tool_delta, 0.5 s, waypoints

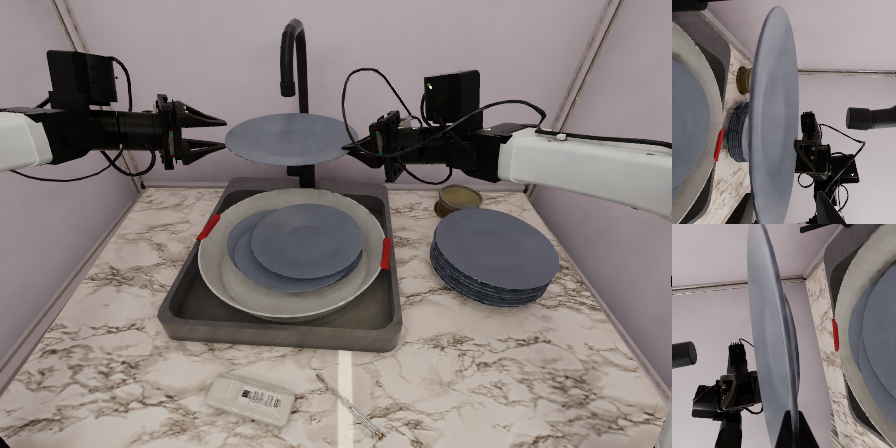R 28 274 536, -84 28 46, 23 96 -17, 3. L -195 250 533, 86 23 45, 21 -97 11, 38. Camera 563, 1 64 77, 100 -2 0

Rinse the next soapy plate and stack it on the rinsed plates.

R533550360499524504497 L516513466507512502501
